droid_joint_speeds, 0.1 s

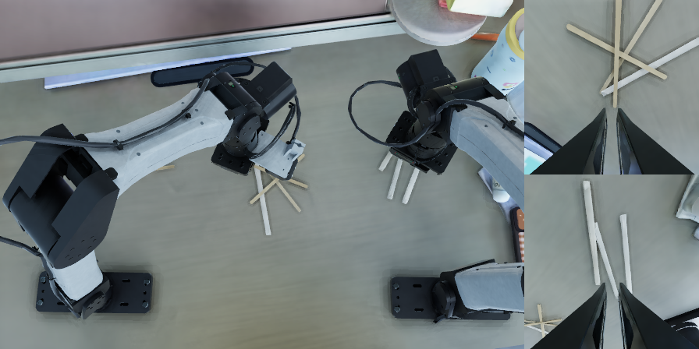R joints 17 89 55 -56 2 49, 244 -244 55, 2 -4 -100, -53 -85 2, 19. L joints -46 110 77 -55 0 65, 247 50 43, 2 -3 -100, -93 36 -3, 16. Camera 1 -1 856, 25 2 -97, 2 -100 -2

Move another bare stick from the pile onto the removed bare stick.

[-0.06, -0.05, 0.03, -0.08, 0.00, -0.07, 0.80, 0.02, 0.02, -0.02, 0.03, 0.04, 0.04, 0.84]
